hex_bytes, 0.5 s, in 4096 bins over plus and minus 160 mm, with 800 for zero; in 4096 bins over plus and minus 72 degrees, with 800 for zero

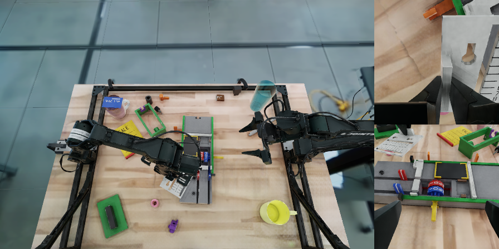R 205 742 270, -85 53 -1, -1 0 100, 81. L -80 813 170, -7 100 -2, 87 6 -49, 7. Camera 937, -1 91 42, 100 1 0

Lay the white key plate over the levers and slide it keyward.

8008008008008008000138A7BB98877466D858FFFF
